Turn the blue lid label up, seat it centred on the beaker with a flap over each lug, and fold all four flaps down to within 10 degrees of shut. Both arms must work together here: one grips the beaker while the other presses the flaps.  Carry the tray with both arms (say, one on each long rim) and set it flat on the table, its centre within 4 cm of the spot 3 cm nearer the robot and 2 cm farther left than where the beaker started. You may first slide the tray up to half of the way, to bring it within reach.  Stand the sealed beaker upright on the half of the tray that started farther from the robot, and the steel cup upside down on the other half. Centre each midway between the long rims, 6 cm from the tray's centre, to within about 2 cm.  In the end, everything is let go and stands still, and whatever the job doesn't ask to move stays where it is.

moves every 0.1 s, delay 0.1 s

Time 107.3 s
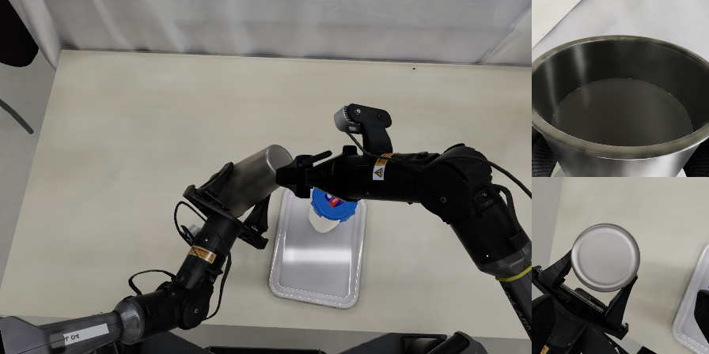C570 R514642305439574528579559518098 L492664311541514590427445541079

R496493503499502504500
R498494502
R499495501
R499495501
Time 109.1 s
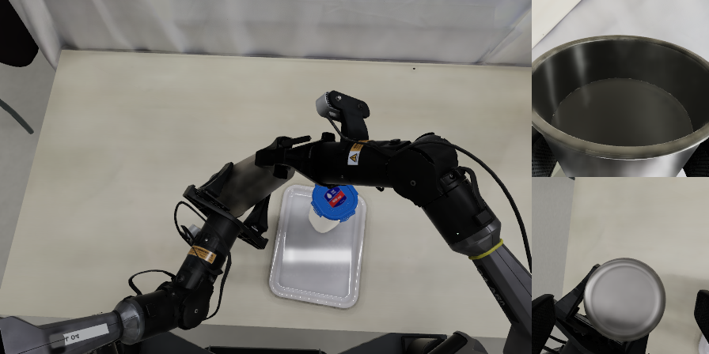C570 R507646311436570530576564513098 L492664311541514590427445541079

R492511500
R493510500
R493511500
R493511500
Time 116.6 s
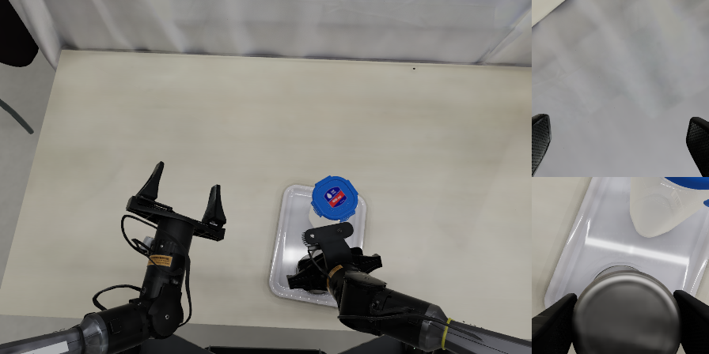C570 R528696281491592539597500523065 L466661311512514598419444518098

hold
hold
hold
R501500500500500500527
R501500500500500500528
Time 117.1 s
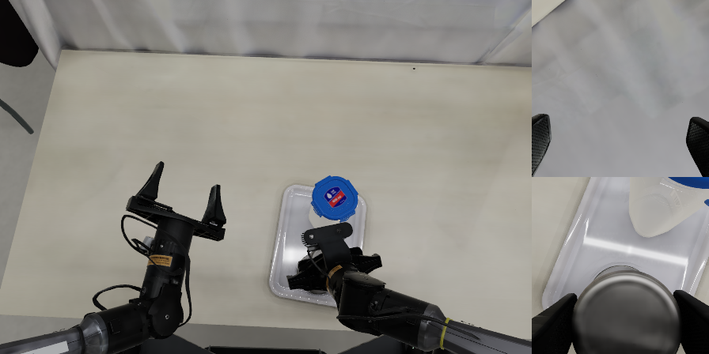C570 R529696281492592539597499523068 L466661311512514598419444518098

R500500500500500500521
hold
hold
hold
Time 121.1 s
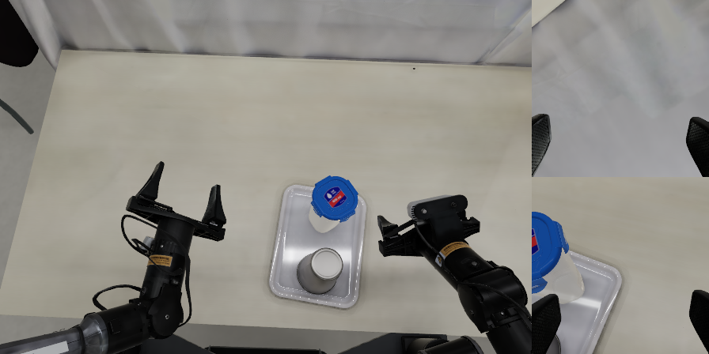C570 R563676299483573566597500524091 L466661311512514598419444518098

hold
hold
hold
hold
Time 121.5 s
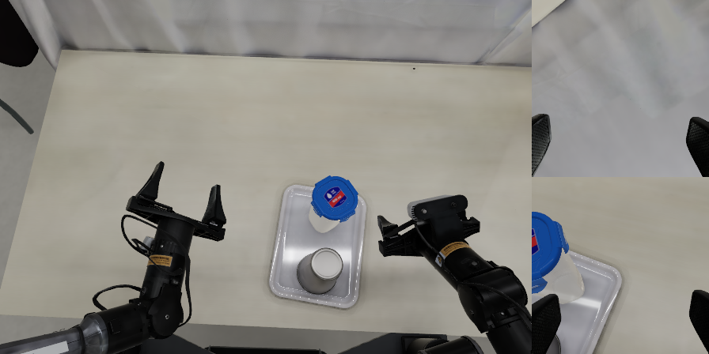C570 R563676299483573566597500524091 L466661311512514598419444518098

hold
hold
hold
hold
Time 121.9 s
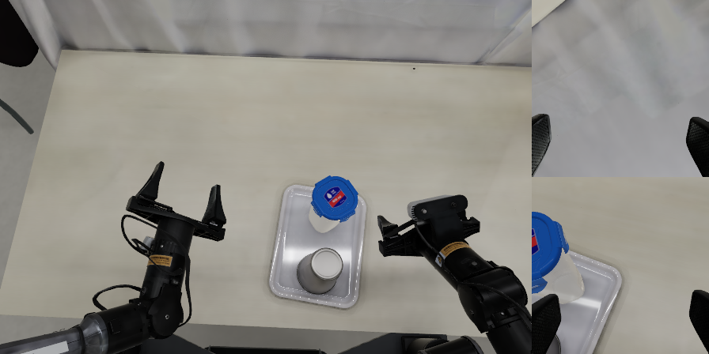C570 R563676299483573566597500524091 L466661311512514598419444518098

hold
hold
hold
hold
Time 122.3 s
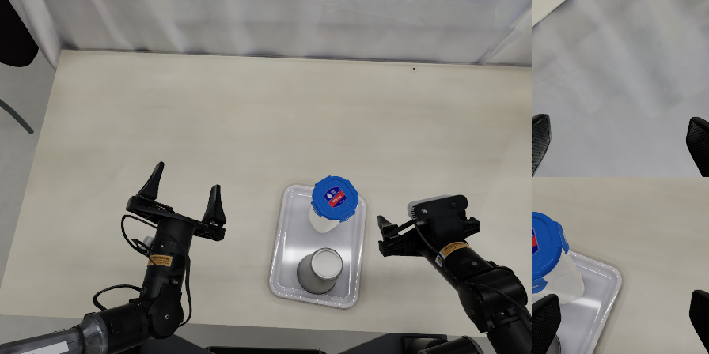C570 R563676299483573566597500524091 L466661311512514598419444518098

done
